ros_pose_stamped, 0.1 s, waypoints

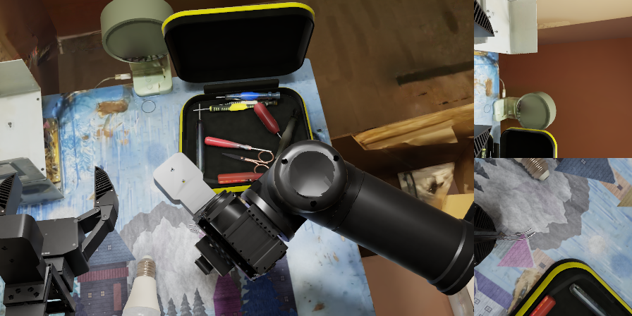R 369 48 43, 19 11 -98, 51 -86 0, 7. L 477 222 216, 95 -15 -27, -15 -99 0, 94. Camera 161 74 863, 39 -10 -92, -25 -97 0
right_pose: {position: {x: 0.3687, y: 0.0480, z: 0.0429}, orientation: {x: -0.959, y: -0.263, z: -0.106, w: 0.030}}
right_gripper: {position: 0.0069}
left_pose: {position: {x: 0.4765, y: 0.2220, z: 0.2159}, orientation: {x: 0.795, y: -0.062, z: 0.601, w: 0.045}}
left_gripper: {position: 0.0944}

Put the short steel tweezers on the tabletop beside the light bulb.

right_pose: {position: {x: 0.3542, y: 0.0559, z: 0.0289}, orientation: {x: -0.957, y: -0.268, z: -0.104, w: 0.031}}
right_gripper: {position: 0.0000}
